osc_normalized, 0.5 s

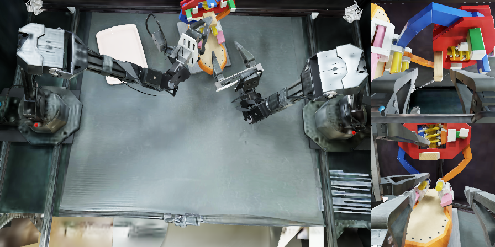R 182 -95 153, 86 42 28, 42 -90 6, 69. L 235 -40 194, 88 -48 0, -1 -1 100, 50. Camera -284 22 937, 28 0 -96, 2 -100 1

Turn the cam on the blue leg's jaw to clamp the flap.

[0.000, 0.000, 0.000, 0.000, 0.000, 0.000, -1.00, -0.257, 0.157, -0.002, -0.032, 0.053, 0.020, -0.44]
